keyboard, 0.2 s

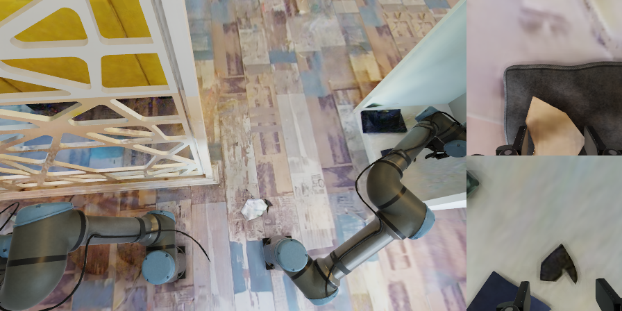R 982 1090 429, 0 100 0, 77 0 -64, 62. L -862 1169 -23, 0 100 0, -35 0 94, 56. Camera 1210, 3 94 35, 100 -4 0

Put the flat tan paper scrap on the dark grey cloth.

R> x1 L> f4 x39
